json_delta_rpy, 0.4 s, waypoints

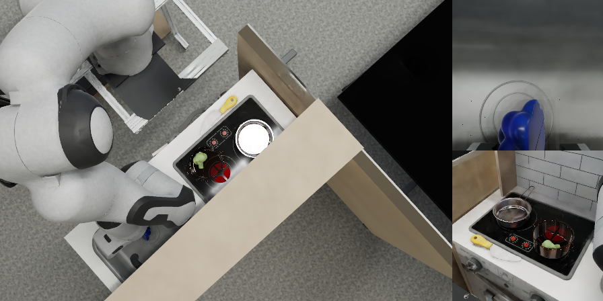R 370 -293 -29, 21 -14 -97, -1 -99 14, 38. Camera 418 -10 1217, -4 2 -100, 67 74 -1

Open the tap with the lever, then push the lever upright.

{"arm": {"position": {"x": -21.2, "y": -2.3, "z": 78.1}, "rotation": {"roll": 0.5, "pitch": 0.0, "yaw": -0.2}, "grip": 0.49}}
